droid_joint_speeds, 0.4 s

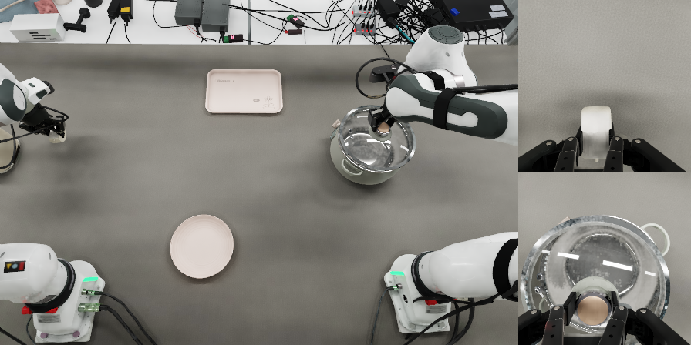R joints 10 -13 3 -143 0 130 2, 432 -422 224, 0 -1 -100, 21 -98 1, 48. L joints 5 14 11 -135 -6 149 14, 492 661 81, 0 -1 -100, 12 -99 1, 32. Camera -77 -10 1032, 40 -3 -92, -2 -100 3

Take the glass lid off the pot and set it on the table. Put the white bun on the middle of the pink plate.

[0.01, 0.00, -0.01, 0.00, 0.00, 0.00, 0.01, 0.91, -0.02, 0.00, 0.02, 0.00, -0.01, 0.00, 0.01, 0.64]
